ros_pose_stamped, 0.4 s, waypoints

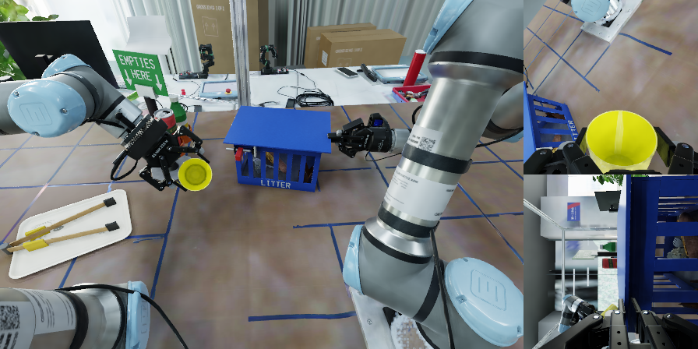R 496 -262 189, 15 99 0, 0 0 -100, 13. L 306 107 236, -10 -63 -77, -61 65 -45, 75. Camera -144 -25 651, 73 -3 -68, -6 -100 -2
right_pose: {position: {x: 0.4956, y: -0.2617, z: 0.1892}, orientation: {x: -0.705, y: 0.054, z: -0.053, w: 0.705}}
right_gripper: {position: 0.0133}
left_pose: {position: {x: 0.3063, y: 0.1071, z: 0.2362}, orientation: {x: 0.287, y: -0.896, z: 0.302, w: 0.155}}
left_gripper: {position: 0.0749}

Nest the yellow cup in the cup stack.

right_pose: {position: {x: 0.4958, y: -0.2618, z: 0.1892}, orientation: {x: -0.705, y: 0.054, z: -0.053, w: 0.705}}
right_gripper: {position: 0.0130}
left_pose: {position: {x: 0.3479, y: 0.1976, z: 0.3043}, orientation: {x: 0.439, y: -0.798, z: 0.343, w: 0.231}}
left_gripper: {position: 0.0345}
